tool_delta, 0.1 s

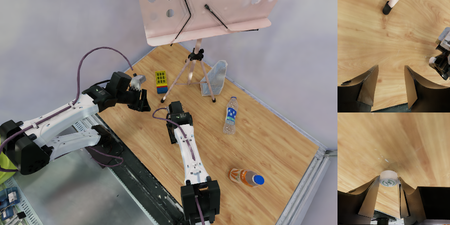R 48 722 103, -3 100 0, 96 3 28, 29. L -117 646 259, 60 76 24, 77 -47 -43, 46. Camera 750, 0 94 33, 100 0 0

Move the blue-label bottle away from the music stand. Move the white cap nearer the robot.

R500505516497498502471 L493500499500493497501
